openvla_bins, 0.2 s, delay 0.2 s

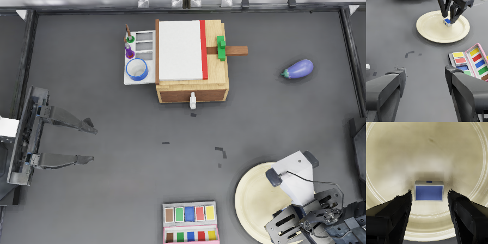R 222 191 621, -3 17 98, 90 -43 10, 36. L -154 35 477, 95 16 27, -8 95 -29, 40. Camera 679, -1 -30 -95

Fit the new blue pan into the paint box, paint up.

127 129 128 128 126 128 147 128 128 128 128 128 128 163
